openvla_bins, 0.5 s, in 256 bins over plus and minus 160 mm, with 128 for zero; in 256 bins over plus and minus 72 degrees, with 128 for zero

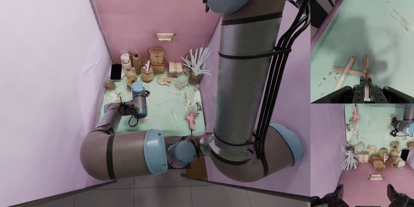R 213 -311 463, -4 -5 100, -100 0 -4, 88. L -101 47 1039, -2 44 90, -48 -79 37, 9. Camera 999, 2 -44 -90

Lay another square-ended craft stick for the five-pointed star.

128 128 128 128 128 128 255 128 133 137 127 128 127 51
